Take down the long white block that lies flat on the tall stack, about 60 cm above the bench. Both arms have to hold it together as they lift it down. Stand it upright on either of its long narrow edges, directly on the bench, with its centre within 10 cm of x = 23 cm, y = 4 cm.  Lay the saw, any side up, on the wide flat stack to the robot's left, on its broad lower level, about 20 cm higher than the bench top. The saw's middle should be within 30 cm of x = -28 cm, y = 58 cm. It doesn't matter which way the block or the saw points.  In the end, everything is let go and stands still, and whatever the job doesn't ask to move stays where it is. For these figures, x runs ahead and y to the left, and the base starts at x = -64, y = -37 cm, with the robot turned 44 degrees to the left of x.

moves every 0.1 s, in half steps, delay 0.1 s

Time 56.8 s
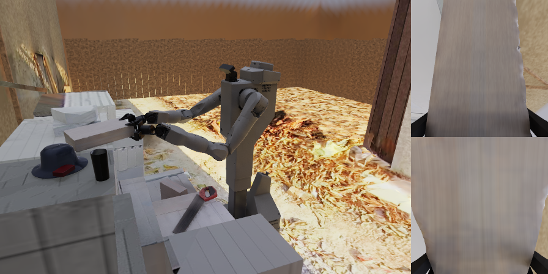C520 R361630666423507436495400496073e458654789 L377631644401506512494400498073e521677672 E500540

R491494490 L491498490
R483496484 L491498494
R486496488e499492482 L494496493
R489494489e500494485 L496498499
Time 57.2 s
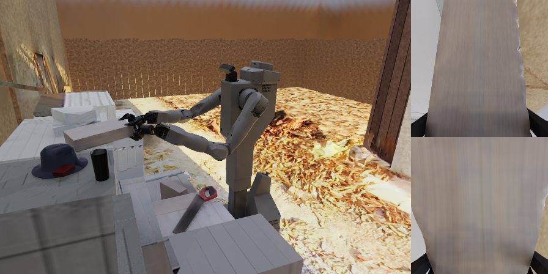C520 R360630665423507436494400495073e458654789 L377631643401506512493400497073e521676671 E500540

R493494491 L497498497
R492494493e500498489
R493494495
R494496498 L499498504
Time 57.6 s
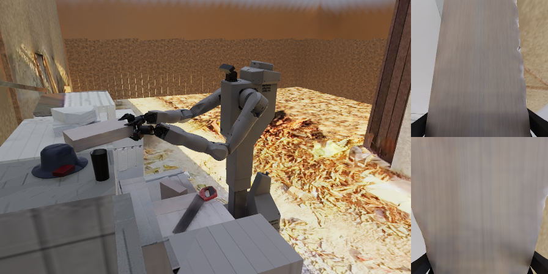C520 R360630665423508436494400495073e458653789 L376631643401506512493400497073e521676671 E500540

R494496500 L500498504
R494496500 L500498504
R496496500 L500498504
R497494503 L502498505
R500496504 L506498507
R501496507 L509498510
R503496510 L511498511
R507494509 L515498512
R509494510 L515498512
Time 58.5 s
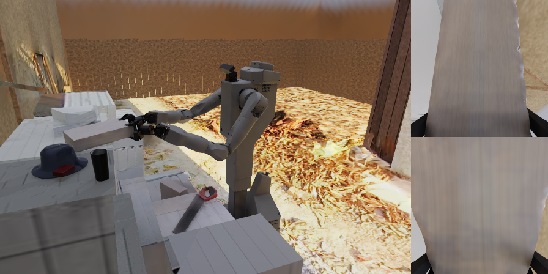C520 R360630665423507436495400495073e458654789 L377631643401506511494400498073e521677671 E500540

R510496513 L516498515
R509494514 L516498515
R509494514 L516498515
R509494514 L516496513
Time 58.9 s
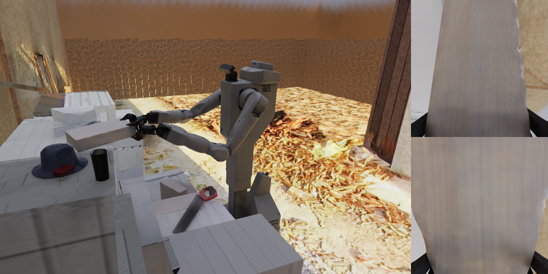C520 R363630667423507436495400495073e458655791 L379631645401506511494400498073e523678672 E500540

R510494513 L516496513
R510494513 L516496513
R512494513 L516496513
R511492515 L516496513
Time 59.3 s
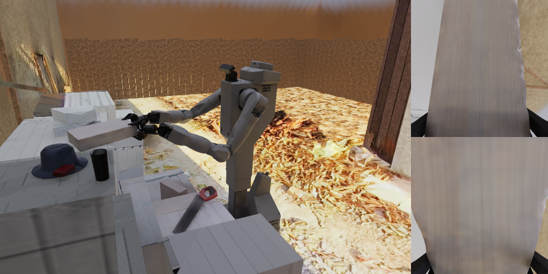C520 R365630668423507436495400495073e459656794 L381631647401506512493400498073e524680673 E500540

R510492513 L516496513
R510492513 L514496512
R512492513 L514494512e515510495
R512492513 L516494513e515510495
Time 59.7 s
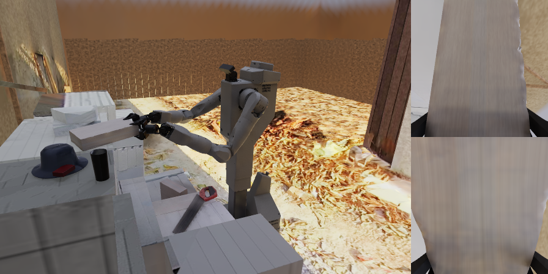C520 R367630670423508436495400495073e459657796 L383631649401506512493400498074e526682674 E500540

R512492513 L516494513
R513492510 L516494513
R513492510 L516494513
R513492510 L516494515
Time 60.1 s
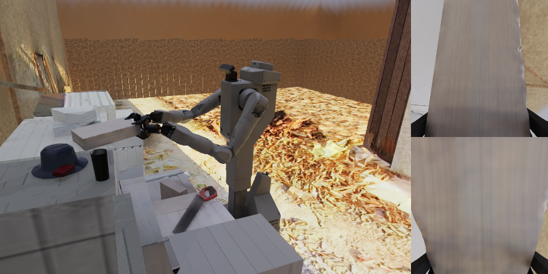C520 R369631672423508436495400495073e459658799 L386631650401507511493400498074e528683674 E500540

R514492512 L516494513
R514492512 L516494513
R513492512 L516494513
R513490512 L515494510
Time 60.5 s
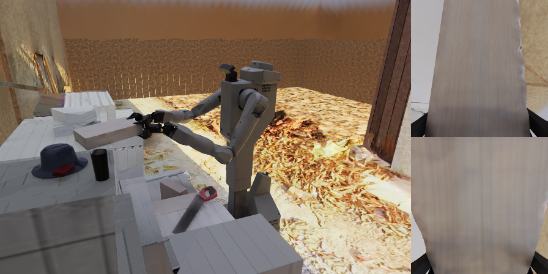C520 R371631674423508436494400495073e460658801 L388631652401507512493400498074e530684675 E500540

R513490512 L515494510
R513490512 L517494511
R513490512 L517494511
R514490514 L515494510e515508495
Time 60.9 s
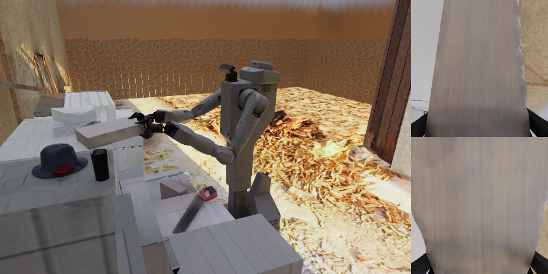C520 R373631675423508436494400495073e460659803 L390631654401507512493400498074e531686675 E500540

R512490513 L515494510e514508493
R514490512 L517494511
R516492509 L517496511
R515492510497500503490 L517498511
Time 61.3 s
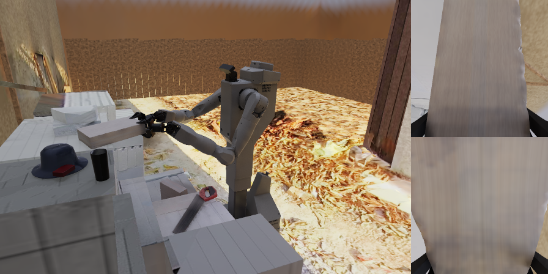C520 R375631677423508436494400494073e461660806 L392631656401507512493400498074e533687675 E500540

R515492510 L516498513
R515492510 L516498513500500504490
R515490510 L514498512
R515490510495498502490 L515498510
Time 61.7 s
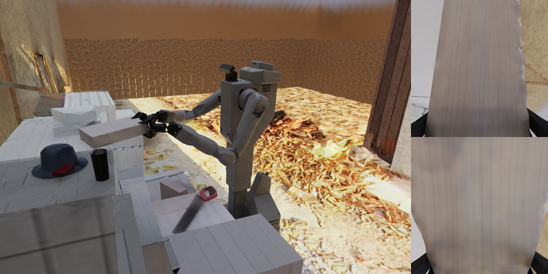C520 R377631679423507437495400494073e462661808 L394632658401506512494400498074e535689676 E500540

R515488510 L515498510
R514488512 L515500510
R514486512 L516500509500502504490
R515486510 L516500509
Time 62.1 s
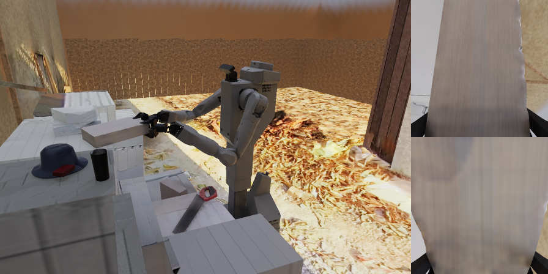C520 R379632681423507436495400495073e463662811 L397633660401506512494400498074e537690677 E500540

R515486510 L515500510
R514484512497500503490 L516500513
R514484512 L516502513
R514484512 L516502513
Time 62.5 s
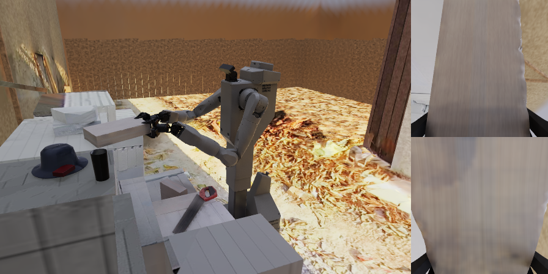C520 R382632683423506436496400495073e463662813 L399633661401505512495400499073e539691678 E500540

R514484512 L514502512500500504490
R514482512494498504490 L515504510
R513482512494498504490 L515504510
R510480513494500504490 L513504510
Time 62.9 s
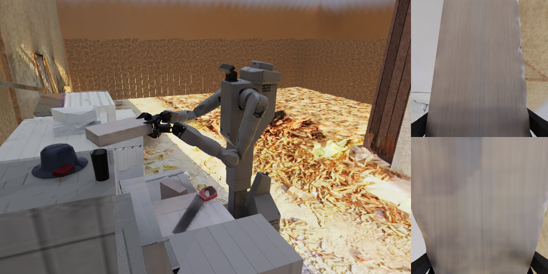C520 R384633684423506436496400496073e464663815 L401634663401504512496400499073e542693679 E500540

R511478511 L513502510
R511478511494500504490 L513504510503502503490
R511478509494500504490 L514506508
R510478508496500505490 L514506508
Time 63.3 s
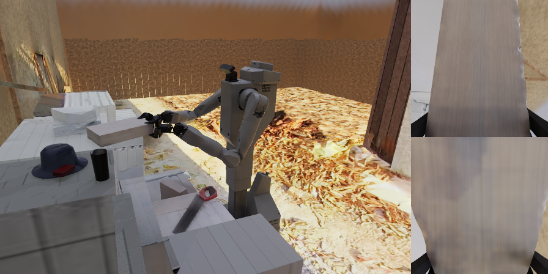C520 R386633685424505435496400496073e465664816 L403634664401503511497400500073e543694679 E500540

R509478510496500505490 L511508509501502503490
R506478511494500504490 L511510511
R506480511494500504490 L509510510
R504480510494500504490 L509510510501502503490
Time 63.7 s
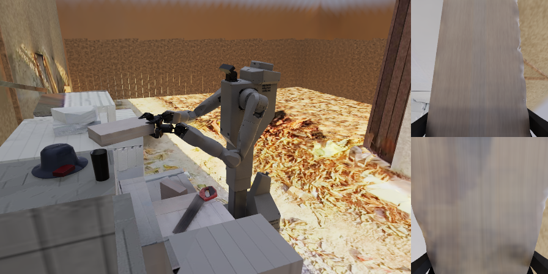C520 R387633686424505435497400496073e466664818 L404634664401502512498400500073e545694680 E500540

R504478510494500504490 L507510509
R503478508494500504490 L505510509
R501476507 L506508507
R501476507 L504508506
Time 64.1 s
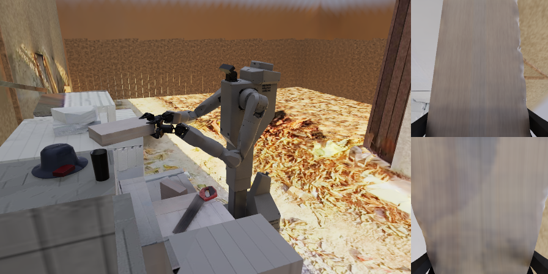C520 R388634686424504435497400497073e466665819 L405635665401502512498400500073e546695680 E500540

R501476507 L503508508
R501476509 L503508508
R501476507 L504508506
R501476507 L504508506
R500476506 L504508506
R500476506 L502506505
R500476506 L502506505
R499476508 L502506505
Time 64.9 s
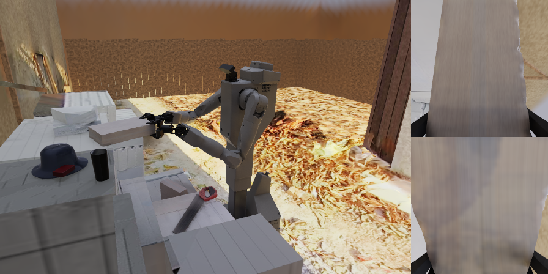C520 R388634687424504435498400497073e466665819 L405635665401501512499400500073e546695680 E500540

R499476508 L503506503
R500476506 L501506503
R498476506 L501506503
R497476507 L501506503
R497476507 L501506503
R498476506 L500506504
R497476507 L501506503
R497476507 L501506503
R497476507 L501506503502500501517
R497476507 L500506504502500501517
R498476506 L501506503501500498516
R498478506496502505490 L494520498499500491500
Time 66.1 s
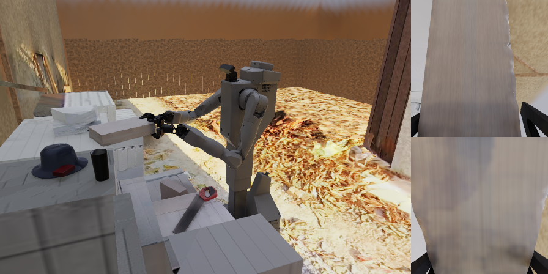C520 R388634687425504434497400497073e466665819 L406632666401496513504400499088e547696681 E500540

R498478506496502505490 L493524497499498491500
R500478504496502505490 L493524495499498491500
R499478504496502505490 L493524495500498489500
R499478504496502505490 L503524488499498491500
R498478506496502505490 L513524479499496491500
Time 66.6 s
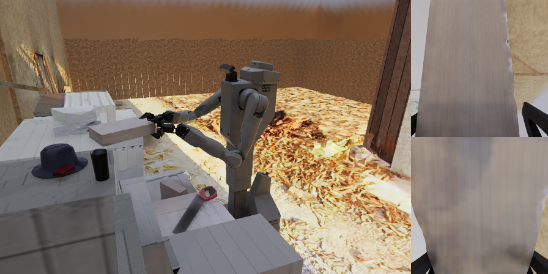C520 R388634687425505434497400497073e466665819 L406632666401496513504400499089e547696681 E500540

R498480506496502505490 L522524472499496491500
R500480504496502505490 L527522466499496491500
R498480506496504505490 L526524457499494493500
R498480506496504505490 L525524454499492493500
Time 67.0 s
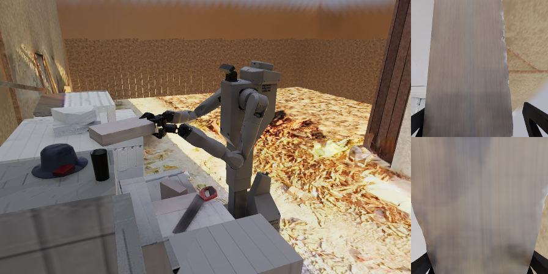C520 R388633687425505434497400497073e466665819 L411632665401496515504400499090e550697680 E500540

R498480506496502505490 L502524441499492491500
R498480506496502505490 L477524428499494491500
R498480506496502505490 L450522420499494491500
R498482506496502505490 L438520419499494491500
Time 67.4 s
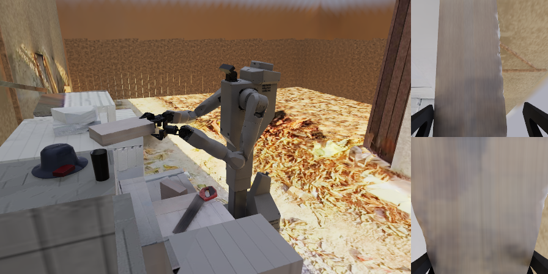C520 R388633687425505434496400497073e466665819 L411632658402495516505400499091e550696676 E500540

R498480506496502505490 L447522440500494489500
R498482506496502505490 L448522442500496489500e457474485
R497482507496504505490 L441522437499496491500
R497480507496502505490 L447520438501494492500
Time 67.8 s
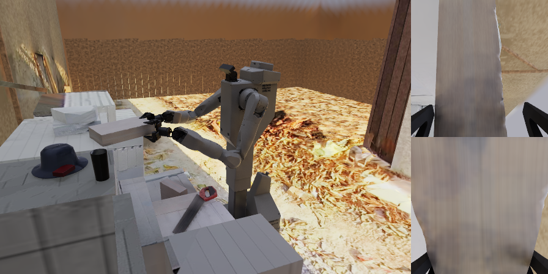C520 R388633687425505434497400497073e466664819 L401632649402495518505400500091e542691671 E500540

R498482506496502505490 L447522444500496489500
R498482506496502505490 L442522440500496489500
R498480506496502505490 L446518442499496491500
R497480507496502505490 L456520448499496491500
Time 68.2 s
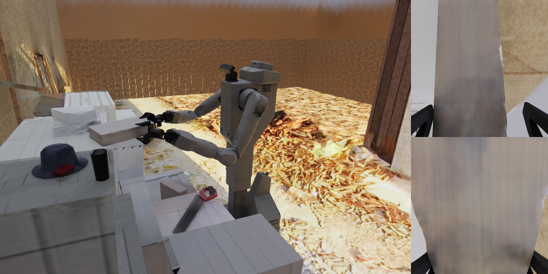C520 R388633686425505434497400497073e466665819 L392632642402495519505400500091e534685667 E500540

R497482507496502505490 L461520452501494492500
R497482507496502505490 L464520455500494489500
R498480506496502505490 L469520459499496491500
R498482506496502505490 L474520462499496491500
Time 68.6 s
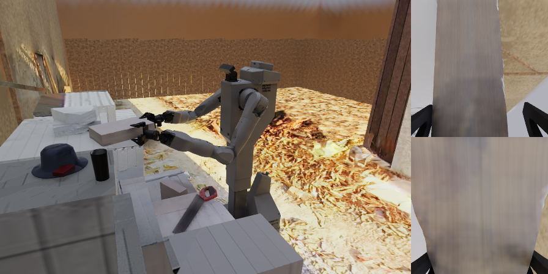C520 R388633686425505434497400497073e466665819 L385632637402495521505400499091e529680664 E500540

R497482507496504505490 L482520469499494491500
R497482507496504505490 L485520472499492491500
R497482507496502505490 L484520470499492491500
R497482507496502505490 L482520469499494491500
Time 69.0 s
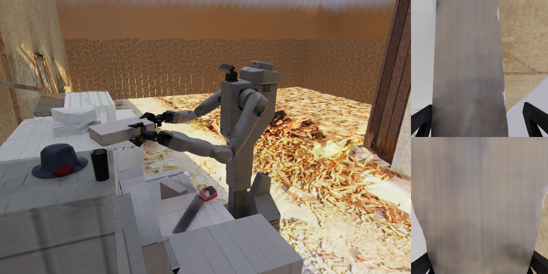C520 R388633686425505434497400497073e466665819 L383632635402495521505400499091e527678663 E500540

R497482507496502505490 L482520469499494491500
R497480507496504505490 L482520469499494491500
R497480507496504505490 L485520472499494491500
R497482507496502505490 L490520477497494490500
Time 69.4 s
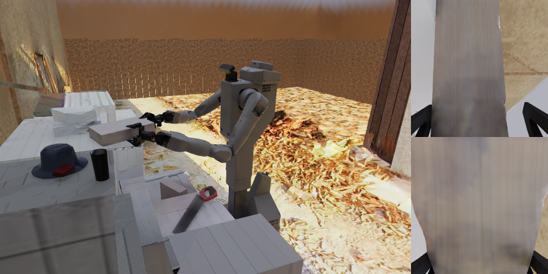C520 R388633686425505434497400497073e466665819 L381632633402495521505400499091e525676662 E500540

R497482507496502505490 L494520478499494491500
R497480507496502505490 L494520478499494491500e494496504
R497480507496502505490 L494520478499494491500
R497482507496502505490 L495520476499492491500
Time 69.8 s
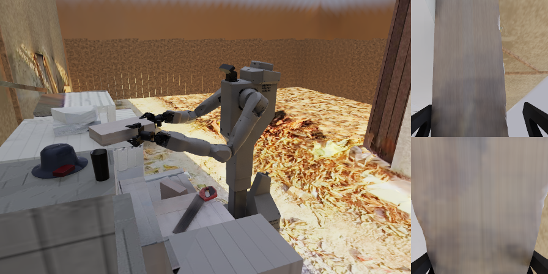C520 R388633686425505434497400497073e466665819 L380632633403495522505400500091e525676662 E500540

R495482507496502505490 L494520478499492491500
R497480507496502505490 L494520478501492492500
R497480507496502505490 L494520478501492492500
R497482507496502505490 L495520476501492492500
R498482506496502505490 L495520476499492491500
R497482507496502505490 L495520476499492491500
R497480507496502505490 L495520476501492492500
R497482507496502505490 L494520478501492492500
R497482507496502505490 L485520479499492491500
R497480507496502505490 L477520478499492491500
R497482507496502505490 L471518480502494490500
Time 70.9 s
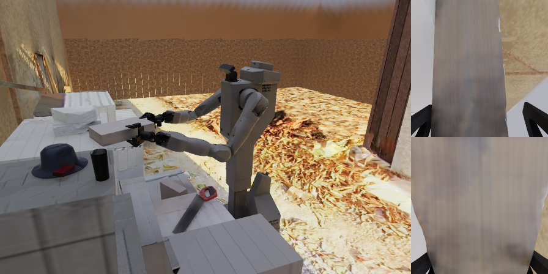C520 R388633686425505434497400497073e466665819 L380632632402495521505400500091e524675662 E500540

R497482507496502505490 L470518484502494490500
R497480507496502505490 L468516487499494491500
R498480506496502505490 L468516489499494493500
R497482507496504505490 L476516490499496491500
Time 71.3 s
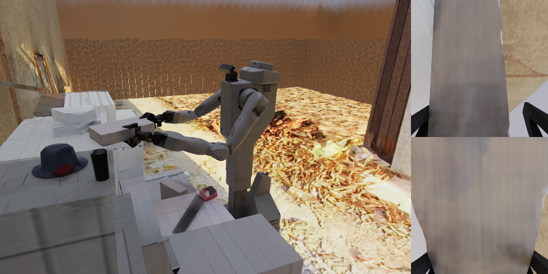C520 R388633686425505434497400497073e466665819 L375632631402496520504400500091e521672662 E500540

R498482506496502505490 L478516491501496492500
R498480506496502505490 L478516491501496492500
R497480507496502505490 L477514493500494494500
R497480507496502505490 L477514493499494493500
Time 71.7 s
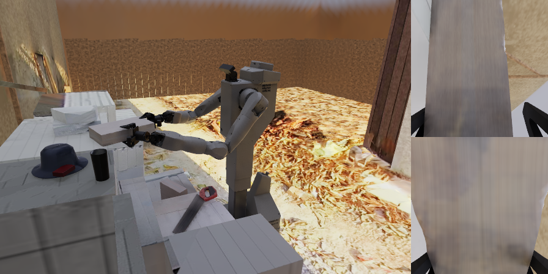C520 R388633686425505434497400497073e466665819 L372632631402496520504400500091e519670662 E500540

R498482506496502505490 L476516495499496491500
R498480506496502505490 L477514493501496492500
R498480506496502505490 L483514493500496494500
R498480506496502505490 L488514493500496494460
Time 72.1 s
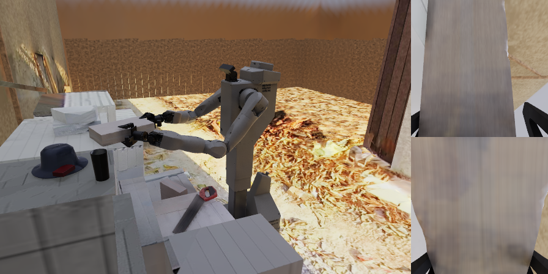C520 R388633686425505434497400497073e466665819 L370632631402496520504400500091e517668662 E500540

R497480507496502505490 L490514492499496493460
R498480506496502505490 L492504493500496496460
R498482506496502505490 L494500493501496498460
R498480506496502505490 L494498493501496498460
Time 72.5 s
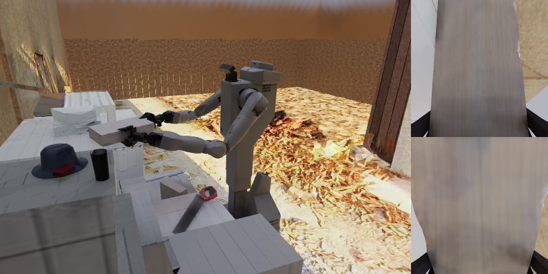C520 R388633686425505434497400497073e466665819 L369634631402498520502400500073e517668662 E500540

R498480506496502505490 L494500493500496496460
R496482505496502505490 L494500493
R495482507496502505490 L494500493
R498480506496502505490 L494498493
R498480506496502505490 L494500493
R498480506496502505490 L495500491
R498482506496502505490 L494498493
R498482506496502505490 L494500493
R498480506496502505490 L495500491
R498480506496502505490 L494500493
R498480506496502505490 L494500493
R498482506496502505490 L494498493
R498482506496502505490 L494500493
R498480506496502505490 L494500493
R498476506495502507490 L497484492498496499490
R500472506493502508490 L498468495497496501490
R501464507491502511490 L500448496494496504490
R503458508487504516490 L501428496493498508490
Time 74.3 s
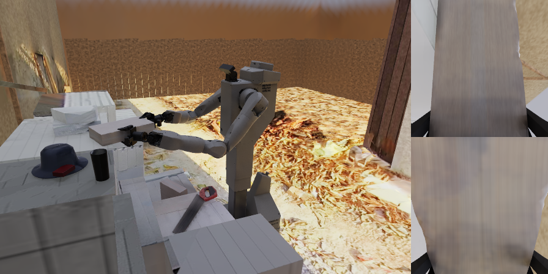C520 R388633687425505434496400498073e466665819 L369633631402500519501400501073e517668662 E500540

R517454516486502518490 L515414506492498510490
R531448524486502518490 L528400516491498511490
R550448537489500517490 L545408527495498513490
R560452544491498518490 L557416534497498514490
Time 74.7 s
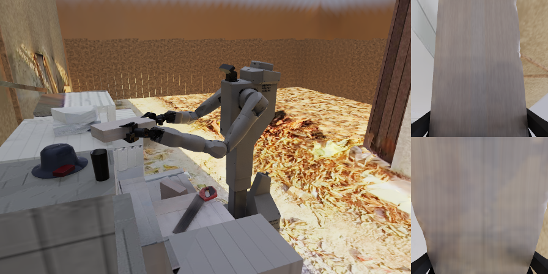C520 R391633691423502436494400503073e469667822 L372630635402504520497400508073e518669662 E500540

R546454531493498519490 L546420521500496515490
R547454532493498519490 L546420521500496515490e510518519
R553452539493498519490 L554416526498496514490
R548452530493498519490 L546416520498498516490
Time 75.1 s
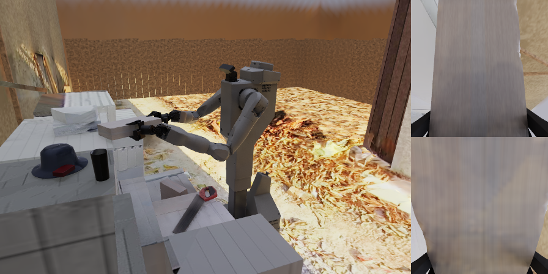C520 R400633698423502436492400506073e473668830 L381629643402507519495401510073e523676666 E500540

R547462532491498516490 L543428522498498514490
R555466539490498515490 L552428527496498511490
R549462533491498518490 L547424523496498516490
R545478533488500514490e543528526 L540436525495498513490
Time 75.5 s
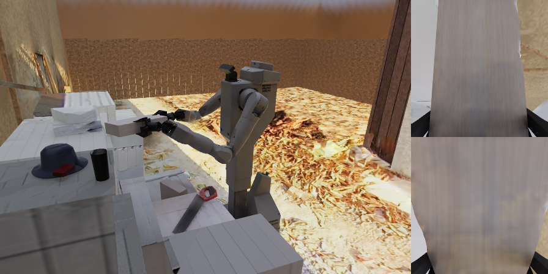C520 R409633705423501437491401509073e478670838 L389628650402510520493401513073e528681669 E500540

R546492536485500511490e559540526 L541448527492498510490
R547494534485502511490e559540524 L537446526492500510490
R539514531484502509490 L526464528488502508490
R529526529480502507490 L516474526487502506490
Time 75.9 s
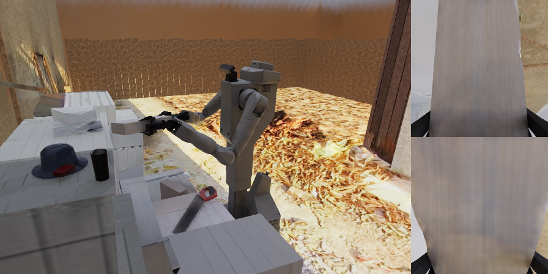C520 R415638712422500438488402516073e487676843 L395629657403514520490402520073e533685670 E500540

R527522524479502509490 L514468523486502507490
R522522520479504509490 L508468518486502507490
R517522517479504509490 L501468518484502509490
R513524516479504509490 L497468518484502509490
